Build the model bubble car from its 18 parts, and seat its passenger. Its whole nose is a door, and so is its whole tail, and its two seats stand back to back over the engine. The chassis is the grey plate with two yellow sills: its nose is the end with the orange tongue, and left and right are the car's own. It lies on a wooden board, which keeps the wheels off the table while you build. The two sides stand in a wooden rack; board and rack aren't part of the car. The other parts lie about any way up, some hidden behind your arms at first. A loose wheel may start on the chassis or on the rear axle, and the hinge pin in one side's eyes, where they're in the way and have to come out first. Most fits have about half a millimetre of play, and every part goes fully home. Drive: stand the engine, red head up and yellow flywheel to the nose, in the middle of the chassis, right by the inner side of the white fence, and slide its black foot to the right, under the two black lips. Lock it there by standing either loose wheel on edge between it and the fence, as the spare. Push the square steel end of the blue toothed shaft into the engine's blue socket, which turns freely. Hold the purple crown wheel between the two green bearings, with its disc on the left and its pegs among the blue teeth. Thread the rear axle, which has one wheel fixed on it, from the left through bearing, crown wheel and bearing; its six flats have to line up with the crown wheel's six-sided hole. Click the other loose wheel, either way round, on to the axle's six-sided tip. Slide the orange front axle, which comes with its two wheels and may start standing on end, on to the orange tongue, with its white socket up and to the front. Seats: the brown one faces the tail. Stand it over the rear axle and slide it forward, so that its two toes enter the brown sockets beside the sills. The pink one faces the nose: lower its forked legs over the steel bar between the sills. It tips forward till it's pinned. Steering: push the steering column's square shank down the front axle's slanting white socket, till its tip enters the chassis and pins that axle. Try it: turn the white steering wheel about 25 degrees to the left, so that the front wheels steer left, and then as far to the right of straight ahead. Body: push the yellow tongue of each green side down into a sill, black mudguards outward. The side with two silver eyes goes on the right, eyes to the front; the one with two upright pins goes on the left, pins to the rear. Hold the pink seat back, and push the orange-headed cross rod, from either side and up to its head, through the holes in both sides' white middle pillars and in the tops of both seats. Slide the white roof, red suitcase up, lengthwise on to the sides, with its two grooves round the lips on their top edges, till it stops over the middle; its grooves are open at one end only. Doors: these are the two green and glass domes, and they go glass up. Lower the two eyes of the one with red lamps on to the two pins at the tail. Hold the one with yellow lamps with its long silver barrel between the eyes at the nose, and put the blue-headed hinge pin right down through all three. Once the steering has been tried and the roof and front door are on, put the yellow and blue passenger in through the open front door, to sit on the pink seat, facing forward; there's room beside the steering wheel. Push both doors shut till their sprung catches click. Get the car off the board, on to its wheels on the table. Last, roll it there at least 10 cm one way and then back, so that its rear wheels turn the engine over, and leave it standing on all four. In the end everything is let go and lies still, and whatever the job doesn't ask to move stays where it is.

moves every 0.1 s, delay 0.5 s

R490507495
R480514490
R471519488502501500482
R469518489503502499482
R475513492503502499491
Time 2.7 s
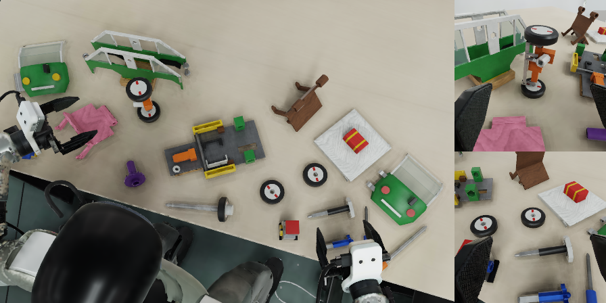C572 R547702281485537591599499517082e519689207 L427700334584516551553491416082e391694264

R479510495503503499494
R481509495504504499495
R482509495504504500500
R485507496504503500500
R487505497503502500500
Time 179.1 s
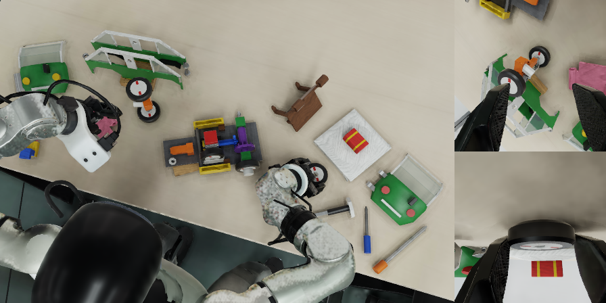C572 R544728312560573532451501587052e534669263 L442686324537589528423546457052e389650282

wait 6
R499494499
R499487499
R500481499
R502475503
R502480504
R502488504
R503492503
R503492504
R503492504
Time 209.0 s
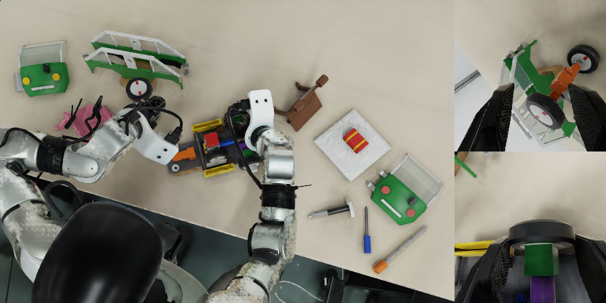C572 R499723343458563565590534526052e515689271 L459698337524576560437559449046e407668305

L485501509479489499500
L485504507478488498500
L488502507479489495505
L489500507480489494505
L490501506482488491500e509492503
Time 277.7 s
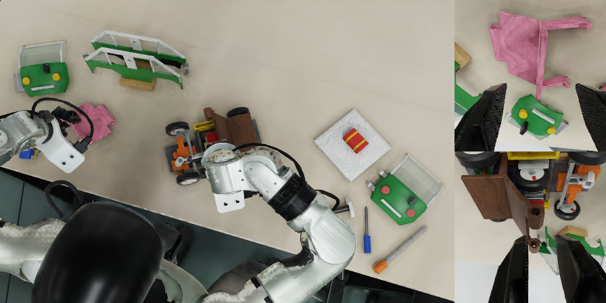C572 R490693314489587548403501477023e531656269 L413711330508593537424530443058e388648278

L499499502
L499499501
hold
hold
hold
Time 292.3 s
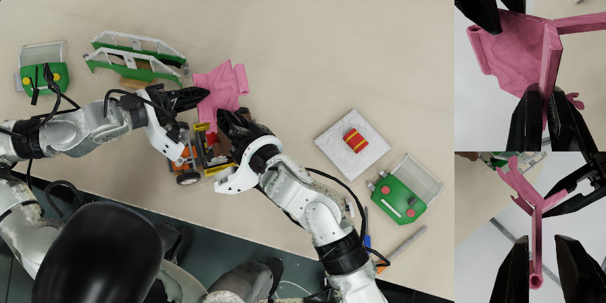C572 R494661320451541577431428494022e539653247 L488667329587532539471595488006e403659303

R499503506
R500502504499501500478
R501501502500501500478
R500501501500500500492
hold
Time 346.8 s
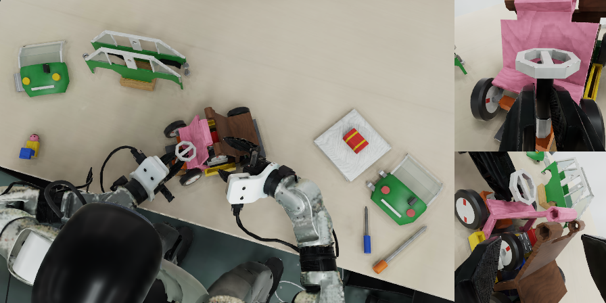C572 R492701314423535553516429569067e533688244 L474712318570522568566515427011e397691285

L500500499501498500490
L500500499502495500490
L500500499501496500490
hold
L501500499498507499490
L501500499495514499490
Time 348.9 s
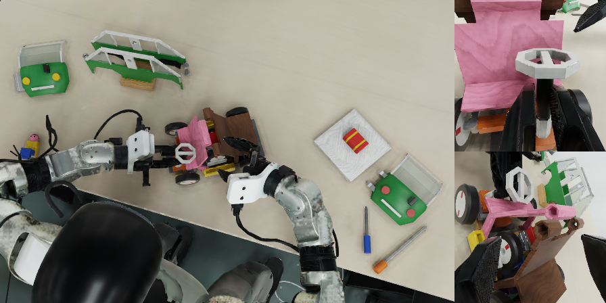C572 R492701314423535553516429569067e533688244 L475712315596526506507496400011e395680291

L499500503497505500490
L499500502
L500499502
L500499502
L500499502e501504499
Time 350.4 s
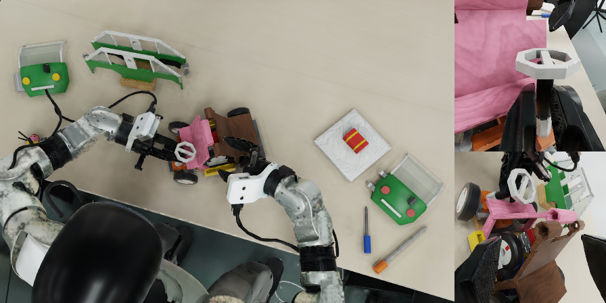C572 R492701314423535553516429569067e533688244 L475712315593522471473485405011e403684297

L500499502506479502490
L500499502507480502490
L500499501507480502490
L500499501507480501490
L499499501504486501490
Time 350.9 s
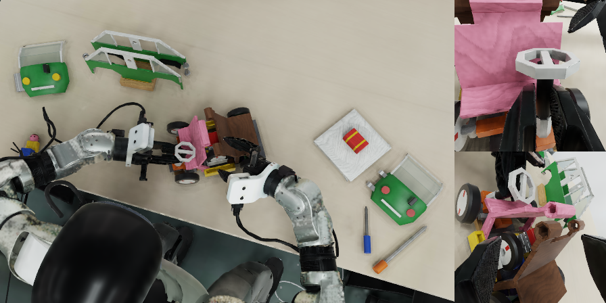C572 R492701314423535553516429569067e533688244 L475712316597525501502493400011e396682291

L500500500502494500490
hold
hold
hold
hold
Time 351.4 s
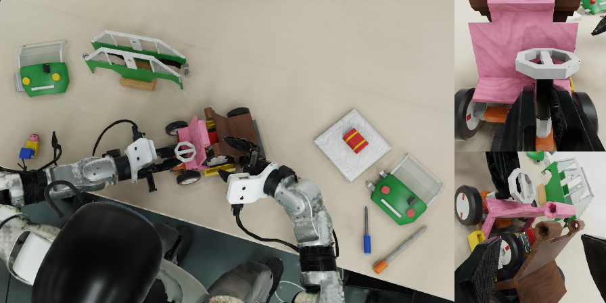C572 R492701314423535553516429569067e533688244 L475712317591526532532503405011e393682288

L499500500498504499490
L499499500498509499490
L499499500497511499490
L499499501496511499490
L499499501497506499490
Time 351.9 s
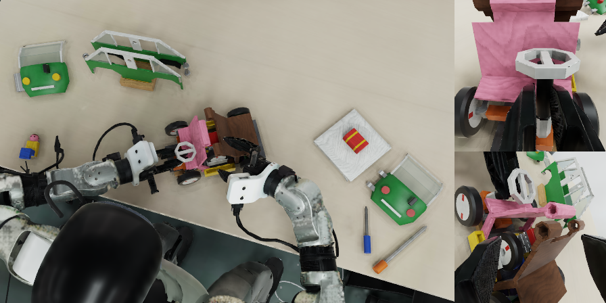C572 R492701314423535553516429569067e533688244 L475712317590525535535504406011e393682287

hold
hold
hold
hold
hold
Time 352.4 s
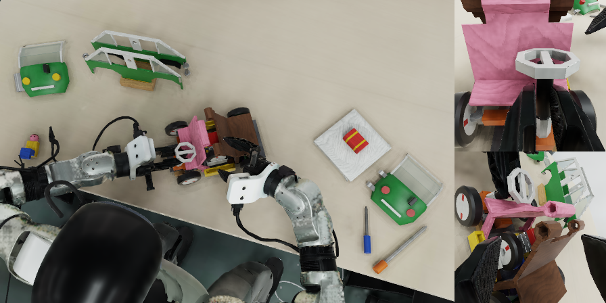C572 R492701314423535553516429569067e533688244 L475712316594525522522501403011e393681288

L499500501500500500514
L499500501500500500509
L500499500501500500505
L503495499
L503495499
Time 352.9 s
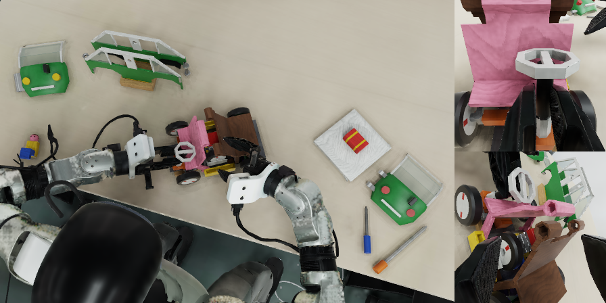C572 R492701314423535553516429569067e533688244 L475712316595525521521500402011e393681288

L502496499
L502497498
L501498499
hold
hold
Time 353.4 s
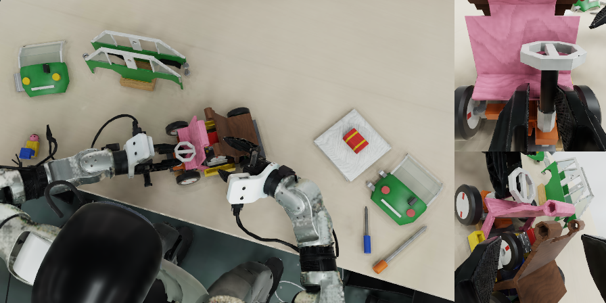C572 R492701314423535553516429569067e533688244 L474713317594527522522500403020e393681288

hold
L490497498
L479495496
L472492495500498499500
L471489497500496497500
L471487506501488496500
L470486515503482495500
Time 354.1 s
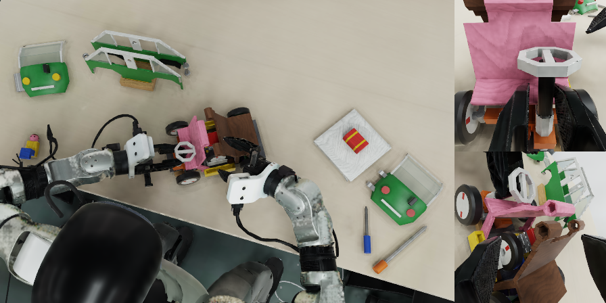C572 R492701314423535553516429569067e533688244 L474712317594526521522501402020e392680288

L474488523504478494508
L478490527504477495508
L482494530504477495515
L483498531503477496512
L485499532503477497517
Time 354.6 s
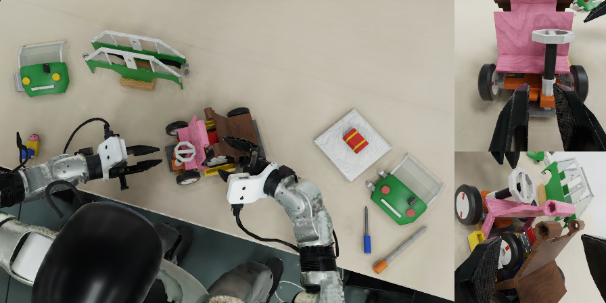C572 R492701314423535553516429569067e533688244 L461710316592525530530502405020e387672283

L486501533503476498512
L487502533503476498514
L487503532503477499509
L487503531502477499507
L487503529502478499500e510524500
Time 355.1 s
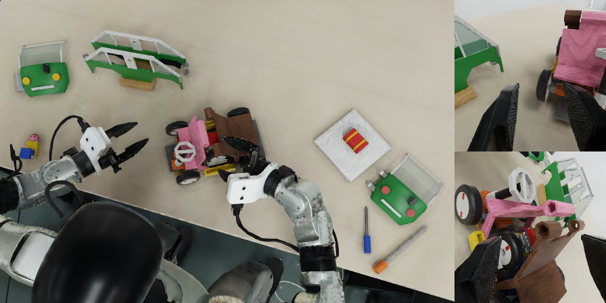C572 R492701314423535553516429569067e533688244 L453705328578515560561503421040e386672281

L490504519501485500500e507518499
L490502517502486501500
L490502517502487501500
L492502516502487500500
L492503512501490501500
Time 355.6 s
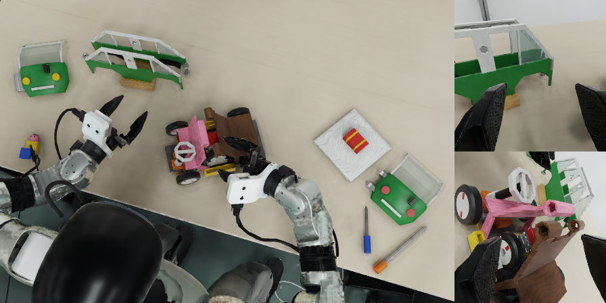C572 R492701314423535553516429569067e533688244 L449704343553507584585501447058e389680282

L493502509501491501500
L493502508501492500500
L494501508501491500500
L494501508501491500500
L494501508501491501500
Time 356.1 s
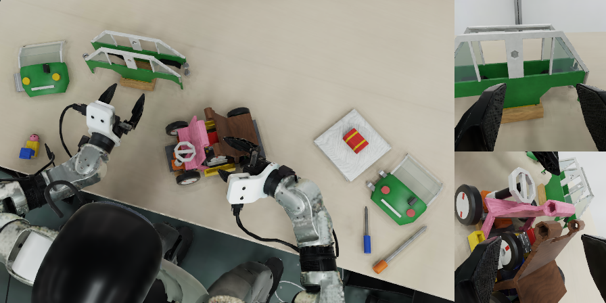C572 R492701314423535553516429569067e533688244 L445704350535504594594500465058e393687283

L494502507501493501500
L496502504501496501500
L498502502
hold
hold
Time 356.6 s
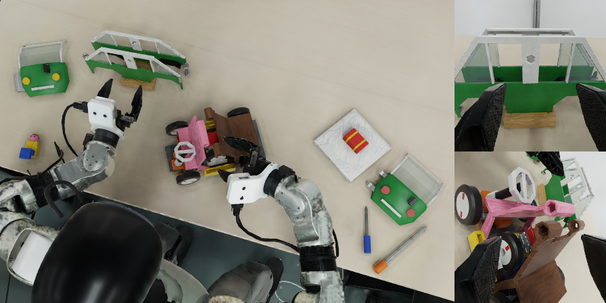C572 R492701314423535553516429569067e533688244 L443704354523502597597499477058e396690284

hold
L501499511500500501485
L502498521500500501485
L501501519499500501492
L500504517
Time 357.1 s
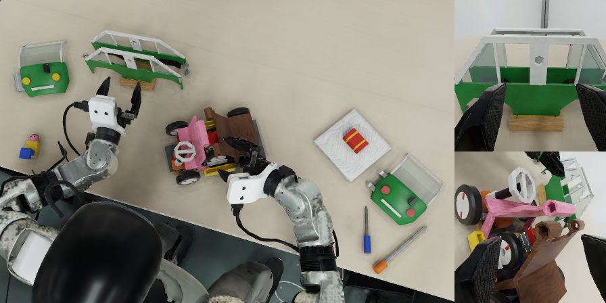C572 R492701314423535553516429569067e533688244 L442704355518501598598500482058e397691285

L501503515
L500502512
L500503510
L501502510
L501502511
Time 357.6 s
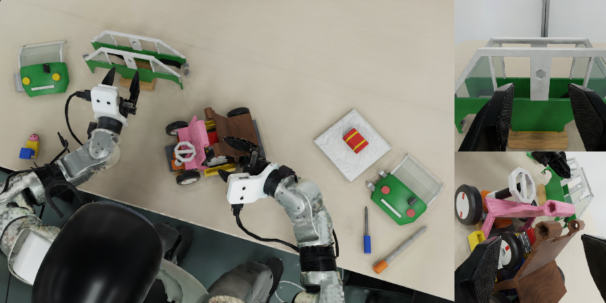C572 R492701314423535553516429569067e533688244 L443703361518500598598501482044e399691288

L500502507
L500502506
L501501507
L501501509
L501501508
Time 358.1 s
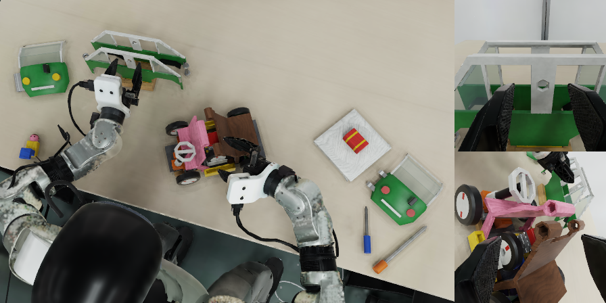C572 R492701314423535553516429569067e533688244 L444703366518500598598501482044e402692290

L500501505499500500460
L500501502499500500460
L500500501499500500471
L500500501499500500481
L500500501500500500481
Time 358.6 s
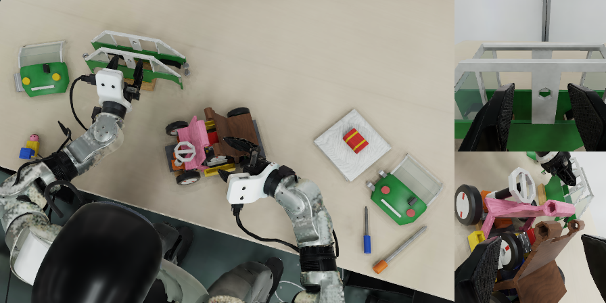C572 R492701314423535553516429569067e533688244 L444703369518500598598501482044e404692292

L500500500500500500481
hold
hold
hold
hold
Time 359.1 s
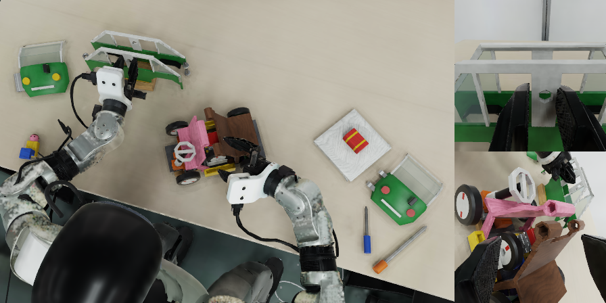C572 R492701314423535553516429569067e533688244 L444704370518501598598501482020e404692292

L500494500
L500489500
L500484500
L500481500
L500480500
L500480500
L501486500
L501492500
L501495500
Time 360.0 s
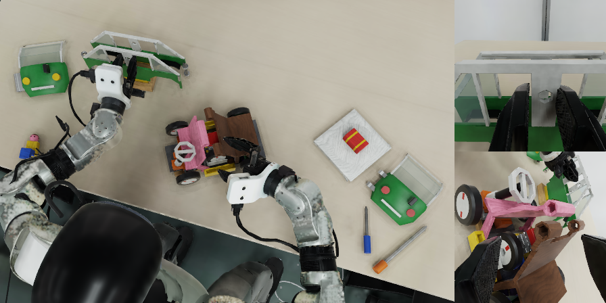C572 R492701314423535553516429569067e533688244 L444701370519502598598502481020e403690293

L500495501
L500497501
L500498500
hold
hold
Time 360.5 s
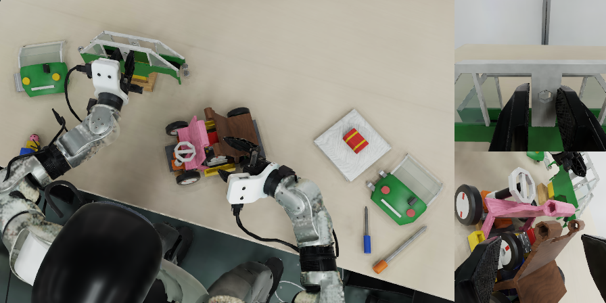C572 R492701314423535553516429569067e533688244 L444696370518502598598501481020e402688293

R511490496499502500500
R522479492499503501500
R532467488498504503500
R536461487499504504500
R536460487499503505500
R535462488500503505500
R532467490499504504500
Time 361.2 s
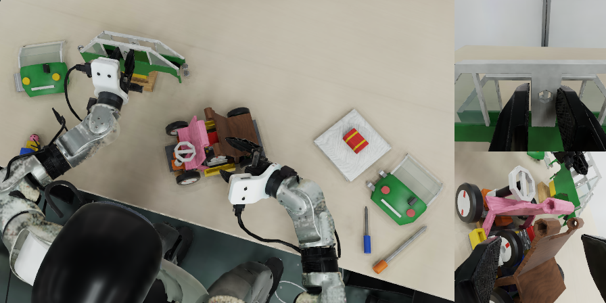C572 R494700313424536554516430569067e534686243 L444696370518502598598501482020e402688293

R528472491499504503500
R517482495500503502500
R509492498
R504497499
R503498499
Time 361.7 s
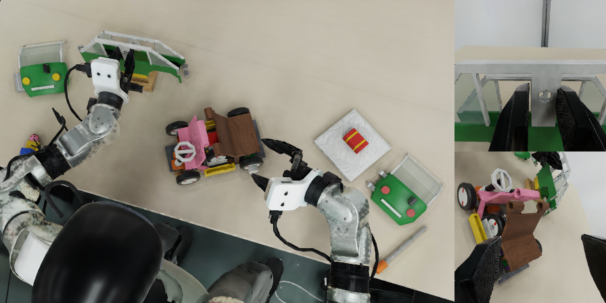C572 R510685308425535556522433571067e538677237 L445695370518501598598501482020e402688293

R503499500
R503499500
R502499500
hold
hold
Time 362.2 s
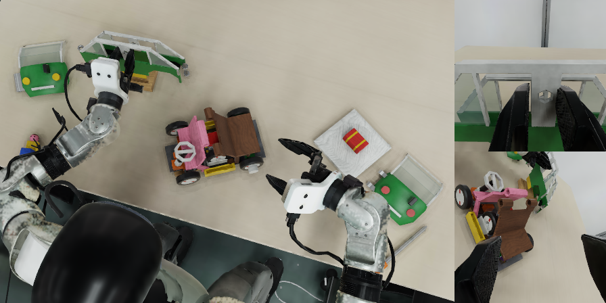C572 R515680306426533558525433570067e539674236 L444695370518501598598501482020e402688293

hold
hold
L503483498502504499490
L505467496504508499490
L510456493504511497490
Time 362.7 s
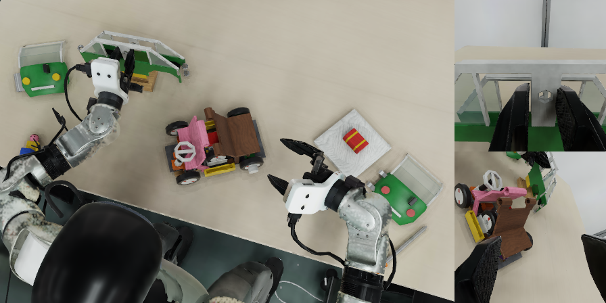C572 R515680306426533559526433570067e539674235 L444695370518501598598501482020e401687293

L515454490504512496490
L520452486504512496490
L523452483505513497490
L528454478505515497490
L531457475505515497490
L537462470506516496490e506498507
L540467467507517496490e510503509
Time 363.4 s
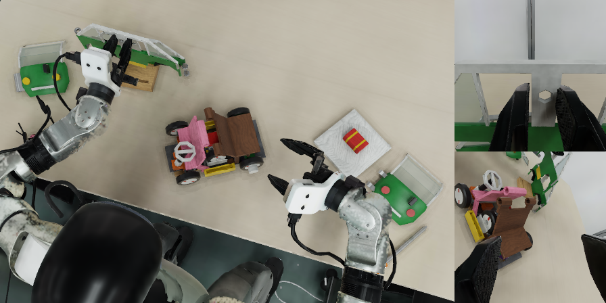C572 R515680306426533559526433570067e539674235 L447679367530494595595501470020e398681294

L538479469507516497490
L534486472507514498490
L531494475505513499490
L532502475506514499490
L532507475506514498490
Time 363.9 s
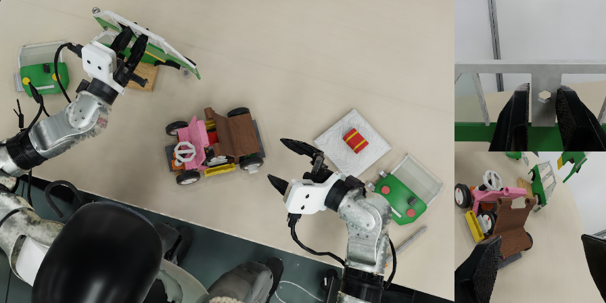C572 R515680306426533559526433570067e539674235 L461659356550482584586501449020e397675296

L528508478506512498490
L524513481506512499490
L520517484505511499490
L518518487504510499490
L515514489504508499490
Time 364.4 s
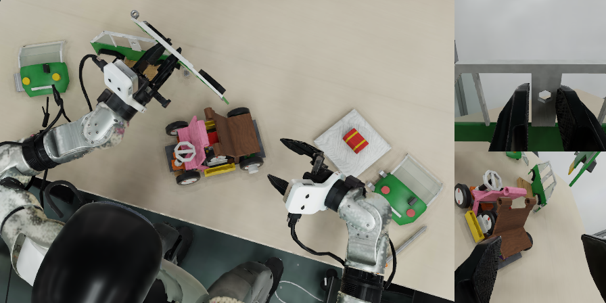C572 R515680306426533559526433570067e539674235 L476653344567471569572504431020e402679299

L511513493503507499490
L507513495502507499490
L506512496502506499490
L505511497502505499490e505511495
L505510497501505499490
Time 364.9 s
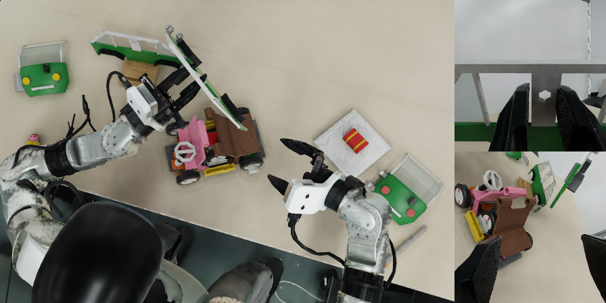C572 R515680306426533559526433570067e539674235 L486658336576463554560508420020e407685299

L504509498501504499490
L504506498502504499490
L504506498501503499490
L503505498
L502504498
